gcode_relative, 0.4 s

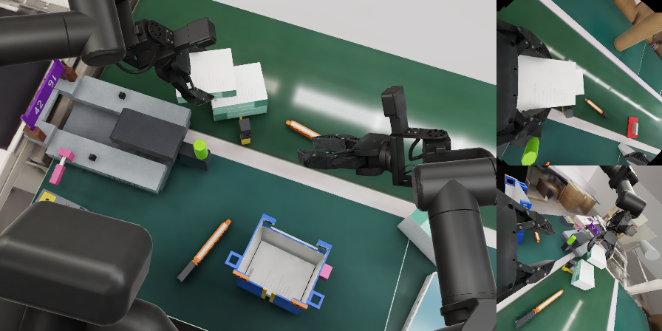R 462 -199 203, -3 87 -49, 78 -29 -56, 62. L 571 58 138, 30 -43 -85, -89 -46 -8, 98. Camera 51 -217 1200, 32 11 -94, 34 -94 0

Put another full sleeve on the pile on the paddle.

T1 G91 G1 X-9.1 Y-57.5 Z-13.1 A-6.9 B-4.1 C0.3 S62.3
T2 G91 G1 X8.4 Y-4.3 Z-12.1 A-1.0 B3.9 C2.7 S93.3
